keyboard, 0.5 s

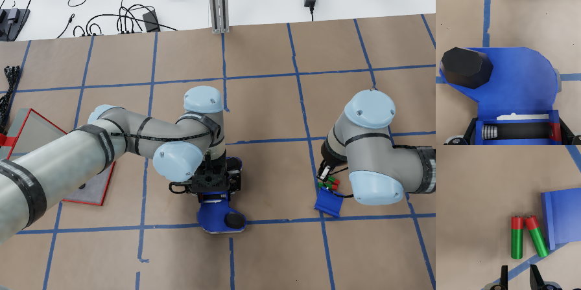R 242 777 277, 0 100 0, -54 0 -84, 25. L -53 777 200, 1 92 -40, -100 0 -3, 74. Camera 823, -5 91 42, 100 6 0

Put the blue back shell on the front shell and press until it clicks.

R> x1 L> f4 x40
